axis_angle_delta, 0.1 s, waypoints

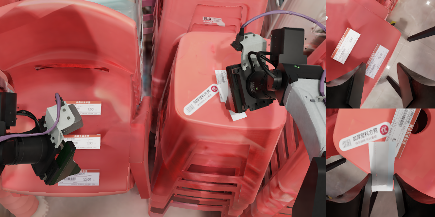R 443 -223 131, 46 35 -82, 39 -91 -17, 36. L 311 138 123, 29 -71 -64, -86 -49 15, 52. Camera 2 -1 928, 47 -6 -88, -3 -100 6

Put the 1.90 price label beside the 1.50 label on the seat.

right position: -1.1 4.3 4.3; rotation: 0.87 -0.36 -0.32 16.6; gripper: 2.9
left position: 1.2 0.0 1.4; rotation: -0.73 0.24 0.65 14.0; gripper: 5.8
